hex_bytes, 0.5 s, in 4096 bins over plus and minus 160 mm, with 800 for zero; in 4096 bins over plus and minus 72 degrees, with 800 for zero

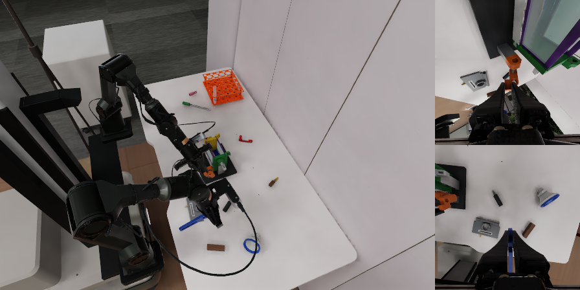R -16 818 377, 21 97 12, 49 0 -87, 8. L -52 858 560, 55 74 -39, 83 -44 33, 13. Camera 959, 0 78 63, 100 0 0

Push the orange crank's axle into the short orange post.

800800800800800800FFF7EA80B8167FD807802FFF
